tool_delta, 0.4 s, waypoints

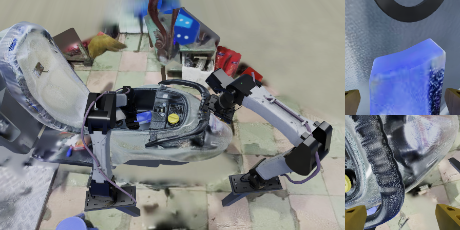R 154 715 426, -16 97 20, 89 23 -40, 67. L -244 1009 572, 5 99 12, -25 -10 96, 85. Camera 1563, -2 86 51, 100 2 0

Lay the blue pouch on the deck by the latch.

R500500500500500500501 L488496505501496501485
